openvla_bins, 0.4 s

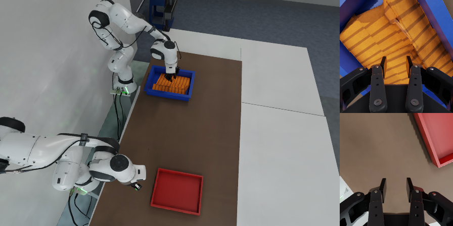R -199 380 1064, 0 54 84, 79 52 -33, 37. L 22 -262 1536, 7 47 88, -74 61 -27, 38. Camera 1270, 1 -54 -84

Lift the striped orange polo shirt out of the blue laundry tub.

128 128 128 128 128 128 108 94 150 124 139 92 62 108
